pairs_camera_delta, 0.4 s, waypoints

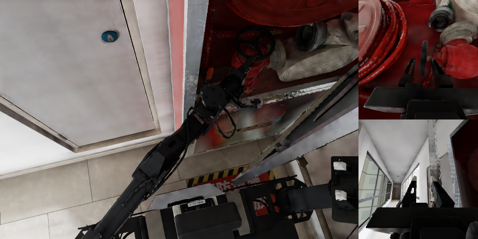R 238 90 408, -60 -34 -72, 16 -94 31, 31. L 207 -166 789, 66 -75 6, 12 18 98, 36. Camera 862, 0 -32 -95

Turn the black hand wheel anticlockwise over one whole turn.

R: rotation rx=+0.0 ry=-0.2 rz=+0.1 grip=+1 | L: position x=+1 y=+3 z=-1 rotation rx=-0.1 ry=-0.2 rz=+0.7 grip=-17
